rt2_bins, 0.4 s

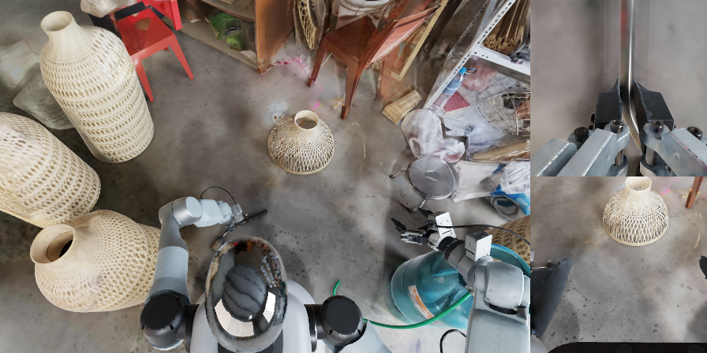R 295 -462 722, 75 30 -59, 35 -93 -2, 92. L 448 143 17, 3 -6 -100, -89 -45 0, 10. Camera 10 -22 1554, 44 -1 -90, 0 -100 1

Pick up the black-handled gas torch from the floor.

0 128 128 128 128 128 128 0 127 124 181 122 119 124 255
